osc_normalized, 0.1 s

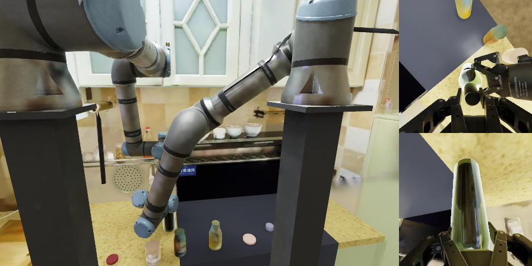R 569 71 164, 72 -37 -58, 45 89 -1, 68. L 570 69 257, 0 0 -100, -77 64 0, 39. Camera -435 53 815, 96 -16 -23, -16 -99 0

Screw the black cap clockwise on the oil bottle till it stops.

[0.000, 0.000, 0.000, 0.000, 0.000, 0.000, 0.33, 0.000, 0.000, 0.000, 0.000, 0.000, 0.000, 0.30]
